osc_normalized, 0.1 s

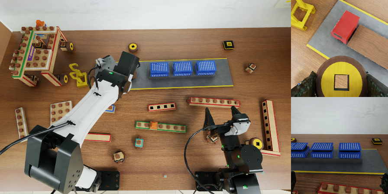R 241 -227 178, 99 9 -9, 8 -100 -5, 94. L 386 182 138, 49 36 -79, 54 -84 -4, 51. Camera 60 36 785, 36 1 -93, 0 -100 -1

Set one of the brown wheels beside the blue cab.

[0.000, 0.000, 0.000, 0.000, 0.000, 0.000, -1.00, -0.056, -0.037, -0.020, 0.002, -0.016, -0.013, 0.80]
